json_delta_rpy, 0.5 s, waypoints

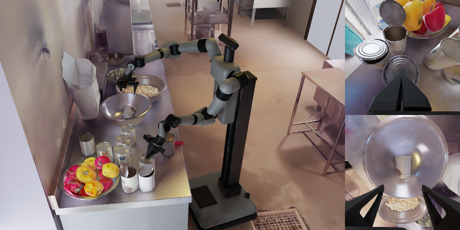R 542 -302 241, 8 2 -100, 86 -51 5, 89. L 574 233 122, 73 26 -63, 33 -94 0, 0. Camera 895 1488 1280, -29 -77 -56, -94 35 0

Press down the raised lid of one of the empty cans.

{"right": {"position": {"x": -1.2, "y": 0.4, "z": -1.1}, "rotation": {"roll": 0.0, "pitch": 0.4, "yaw": 0.0}, "grip": 1.00}, "left": {"position": {"x": -5.5, "y": 0.6, "z": 14.8}, "rotation": {"roll": -0.3, "pitch": 0.8, "yaw": 0.2}}}
